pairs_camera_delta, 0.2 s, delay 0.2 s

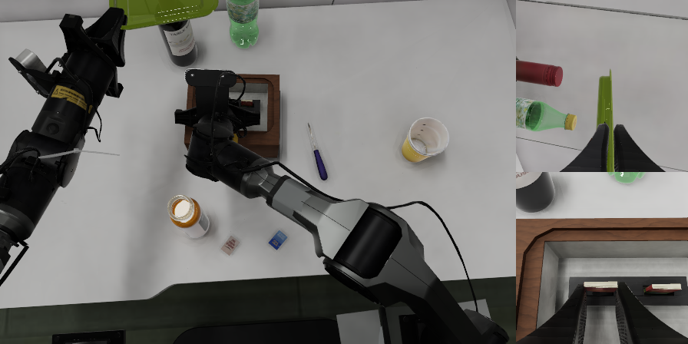R -69 -125 834, 0 -43 90, 100 2 1, 19. L -195 -208 613, 26 -89 38, -8 -41 -91, 3. Camera 862, 0 -26 -97

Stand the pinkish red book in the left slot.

R: position x=+0 y=+1 z=+6 rotation rx=-0.2 ry=+0.4 rz=-0.2 grip=-12 | L: position x=+0 y=+0 z=+0 rotation rx=+0.1 ry=+0.0 rz=+0.0 grip=-3
